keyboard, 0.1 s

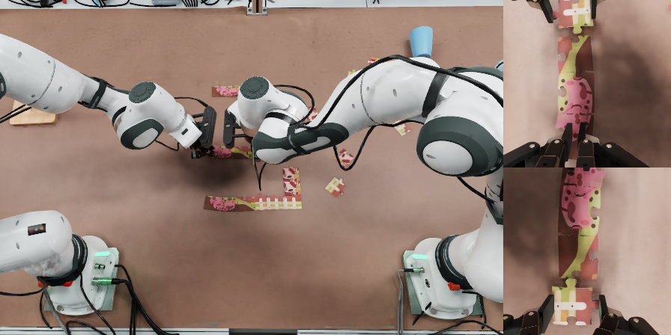R 1 1013 445, 1 100 -1, 1 1 100, 54. L -155 1016 450, 37 93 -4, -10 0 -100, 12. Camera 1038, -1 94 35, 100 2 0

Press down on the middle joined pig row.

R> x11
